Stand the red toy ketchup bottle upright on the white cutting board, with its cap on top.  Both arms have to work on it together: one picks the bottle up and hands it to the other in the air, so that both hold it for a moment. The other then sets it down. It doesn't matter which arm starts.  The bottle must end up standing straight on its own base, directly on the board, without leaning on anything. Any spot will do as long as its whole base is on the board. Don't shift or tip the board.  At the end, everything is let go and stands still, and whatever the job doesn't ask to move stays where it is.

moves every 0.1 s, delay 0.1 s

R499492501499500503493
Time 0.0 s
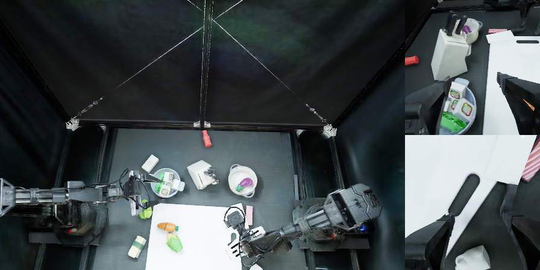C563 R547801289491598519586498551061 L476769329592537517515508401060

R499485503499500505493
R496466509497500512500
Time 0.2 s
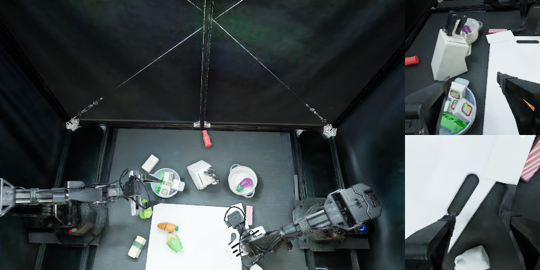C563 R548800289490598519586499551057 L476769329592537517515508401060

R494451514497500518500
R490443522498501522500
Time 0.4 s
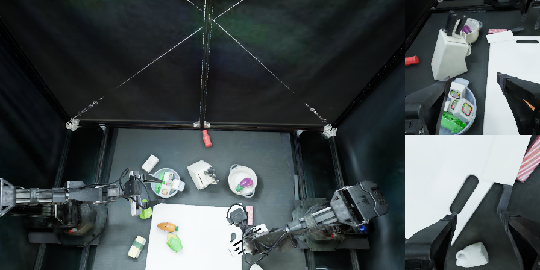C563 R547794291484597517586506550055 L476769329592537517515508401060

R490442528499501523500
R489444535501502522500
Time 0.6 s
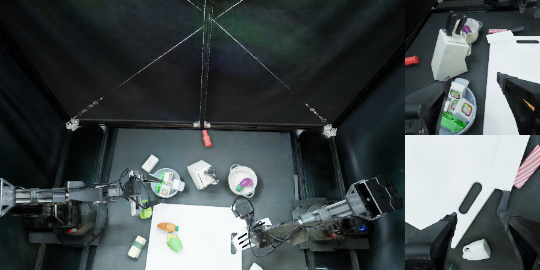C563 R546784295471594516585518549055 L476769329592537517515508401060

R487446540503504521500
R486453547505506519500
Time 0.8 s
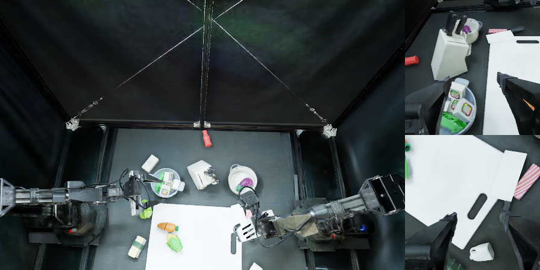C563 R544775301459590517583528548055 L476769329592537517515508401060

R485457551506508517500
R485466548506508513500
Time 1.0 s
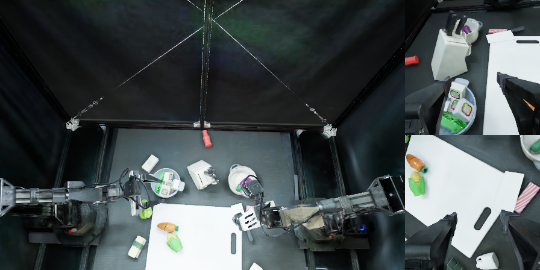C563 R542768310451585521582536545055 L476769329592537517515508401060

R485473543506507509500
R484476539506506507500
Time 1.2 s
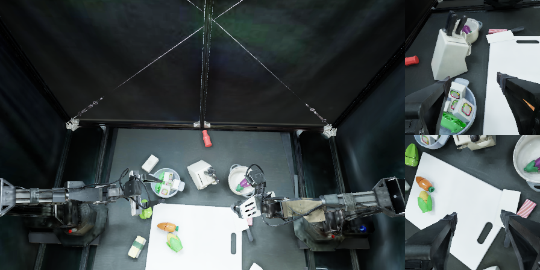C563 R541763318448581527582539541055 L476769329592537517515508401060

R487481526505504506500
R488486527505504504500
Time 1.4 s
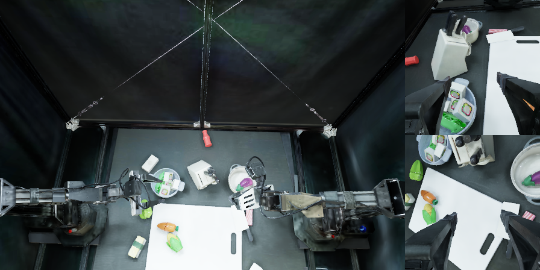C563 R539760325447578532583541539055 L476769329592537517515508401060

R486487531505504503500
R485487540506506503500
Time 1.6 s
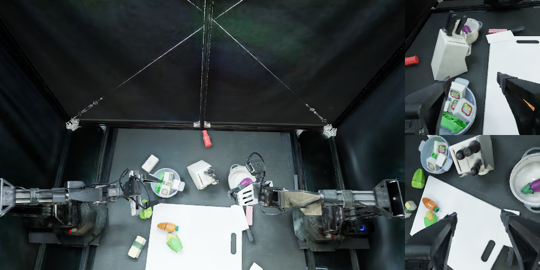C563 R538759329446577535583541538055 L476769329592537517515508401060

R488489530505504503500
R487492529505504501500
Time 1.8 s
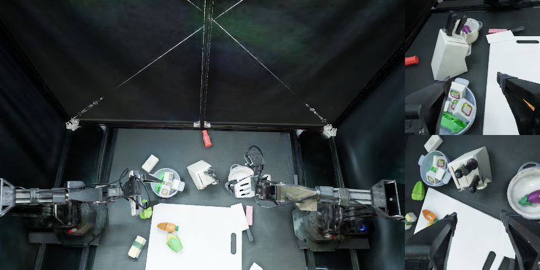C563 R536758336448576539584541535055 L476769329592537517515508401060

R485494533506504500500
R484494541506505500500
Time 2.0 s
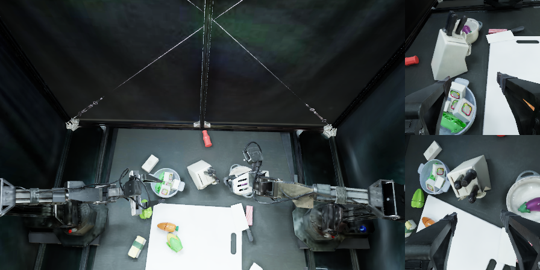C563 R535758340449575542586539534055 L476769329592537517515508401060

R488493531505503501500
R488497530505502500500
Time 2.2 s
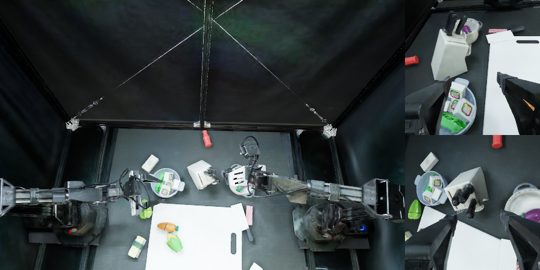C563 R533758347451574546587538531055 L476769329592537517515508401060

R486500533505502499500
R485502539505503499500
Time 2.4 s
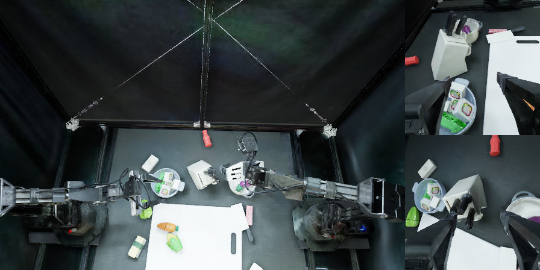C563 R532759351453574548588536531055 L476769329592537517515508401060

R489499530504503500500
R489502528504502499500
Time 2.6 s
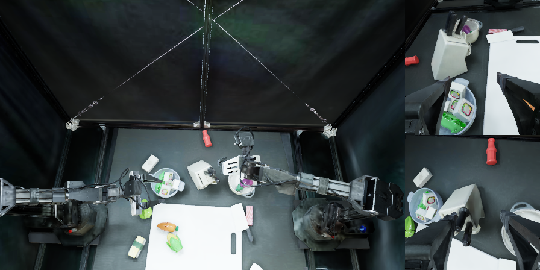C563 R531761359456574552590533529055 L476769329592537517515508401060

R487505531505501498500
R486509538505502497500
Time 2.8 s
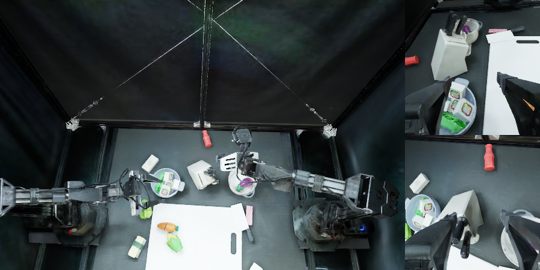C563 R529763362458574553591532528055 L476769329592537517515508401060

R489504528504501499500
R489506526504500498500
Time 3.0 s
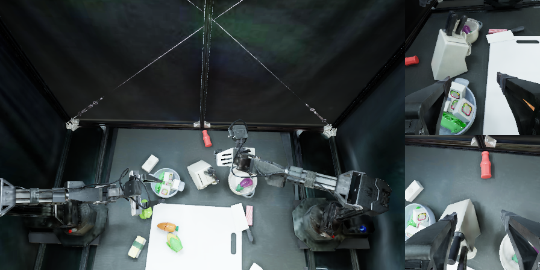C563 R528766368461574555592529527055 L476769329592537517515508401060

R487510528504499497500
R486515533504500496500
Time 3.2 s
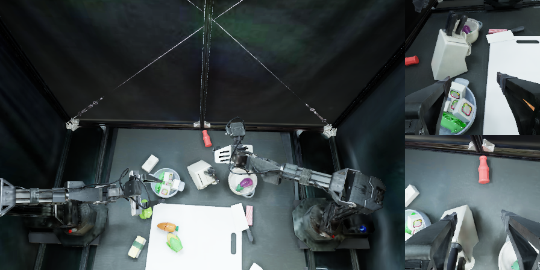C563 R526769373463574556593525528055 L476769329592537517515508401060

R489508525503500498500
R490511522503499498500
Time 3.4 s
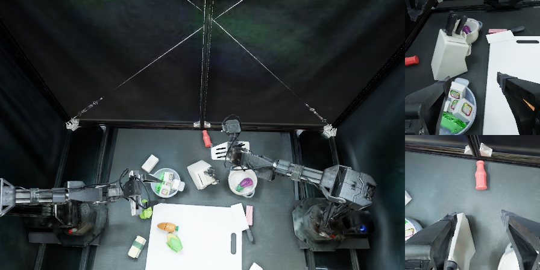C563 R526773377466575557594522527055 L476769329592537517515508401060

R489515524503498497500
R488521528503498496500
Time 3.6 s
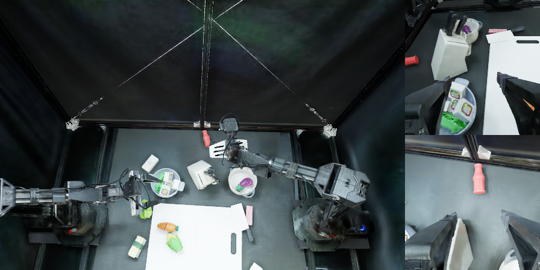C563 R525776380468575557594520527055 L476769329592537517515508401060

R490511522503499498500
R491511517502498498500
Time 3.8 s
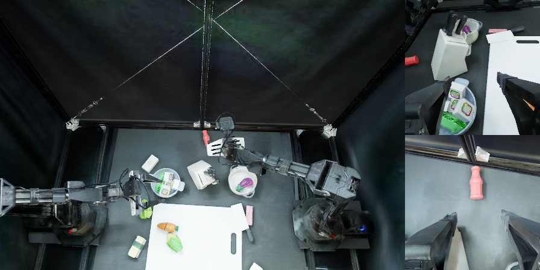C563 R524782385471576558595515528055 L476769329592537517515508401060

R491511514502498498500
R492512514502498498500
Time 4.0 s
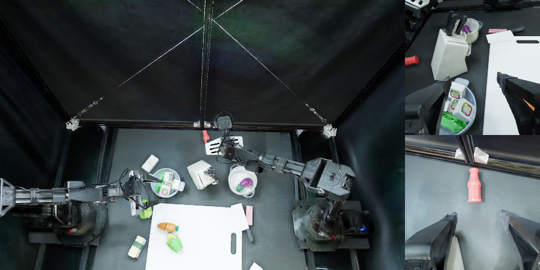C563 R523785387472577558595514529055 L476769329592537517515508401060

R492509513502498499500
R492504512
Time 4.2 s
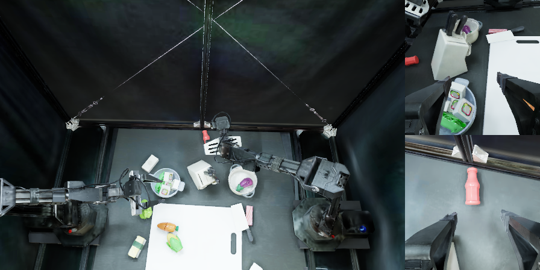C563 R523789388473577557595511529055 L476769329592537517515508401060

R492501510502499500500
R492499508
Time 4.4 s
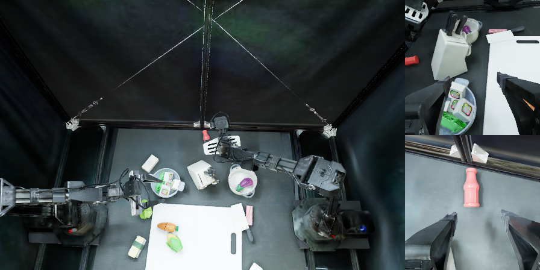C563 R522791390474578557595510530055 L476769329592537517515508401060

R493498507
R494497506502499501500
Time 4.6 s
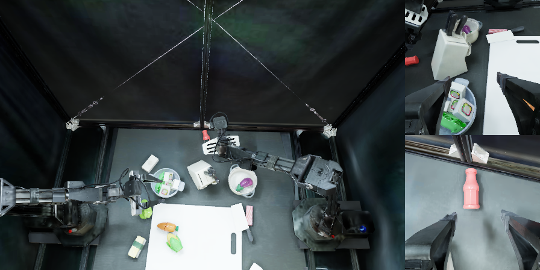C563 R522793391475578557595509530055 L476769329592537517515508401060

R494495506
R494495506501500501500
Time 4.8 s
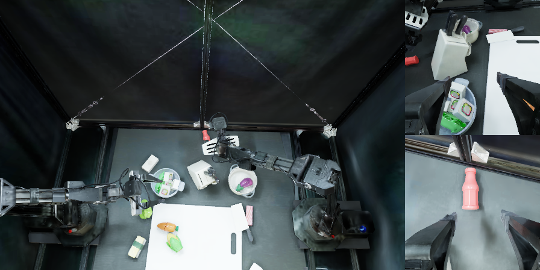C563 R522794391475578557595508531055 L476769329592537517515508401060

R493495506
R494494506
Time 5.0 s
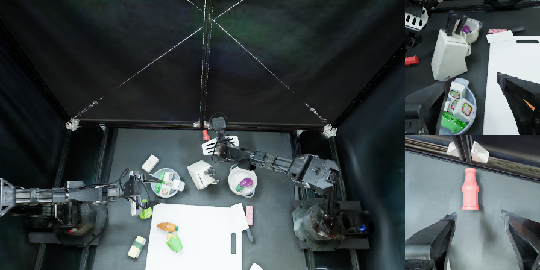C563 R521795391476578557595507530055 L476769329592537517515508401060

R495493505
R495491504
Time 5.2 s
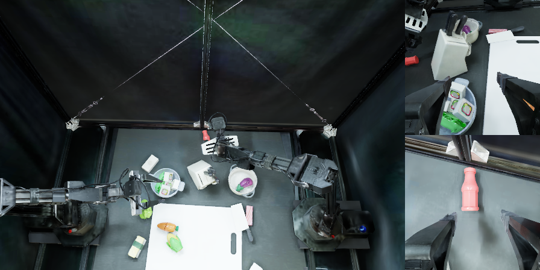C563 R522796392476579557595507530055 L476769329592537517515508401060

R494490504502499502500
R494490504
R494489504502499503500
R494490504
R495489504
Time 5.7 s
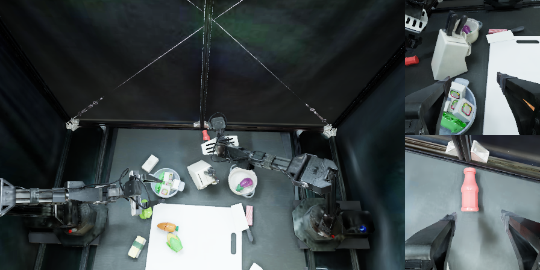C563 R521796392476578557595507531055 L476769329592537517515508401060

R495490503
R495490503
